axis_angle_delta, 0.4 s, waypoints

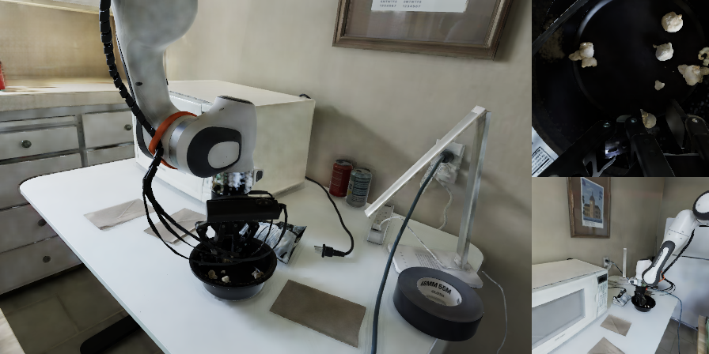R 480 -67 30, -1 2 -100, -85 53 1, 29. Camera 60 -517 471, 71 60 -37, 67 -74 8

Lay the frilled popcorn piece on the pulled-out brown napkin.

position: 0.5 0.0 -1.1; rotation: -0.95 0.20 -0.24 1.1; gripper: 2.9
